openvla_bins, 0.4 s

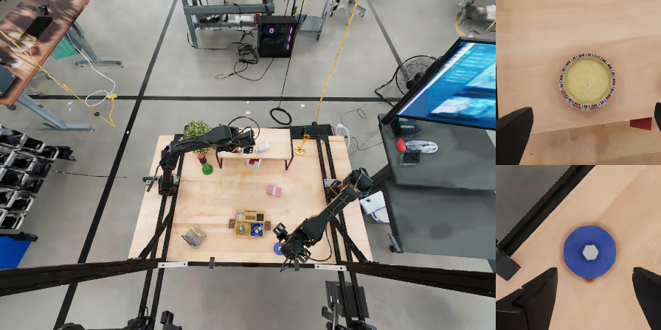R 173 378 867, -25 60 76, -68 -66 30, 49. L -59 -93 910, 8 -9 99, 99 13 -7, 78. Camera 1037, 0 -42 -91

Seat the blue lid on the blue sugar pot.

122 145 157 129 128 128 128 128 128 128 128 128 128 255
